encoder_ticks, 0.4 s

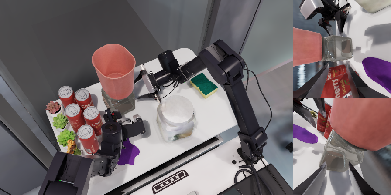R joints 12 130 69 22 -65 -69, 430 -60 67, 13 95 -29, 88 2 47, 51. L joints -41 93 27 42 -15 74, 332 57 108, 78 -42 -46, -50 0 -86, 48. Camera -153 191 1035, 47 -25 -85, -47 -88 0
2183,3528,2831,2293,1307,1268,51,1580,3110,2360,2529,1882,2887,48

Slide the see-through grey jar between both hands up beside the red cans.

2194,3536,2832,2323,1339,1294,51,1578,3113,2364,2512,1873,2883,48
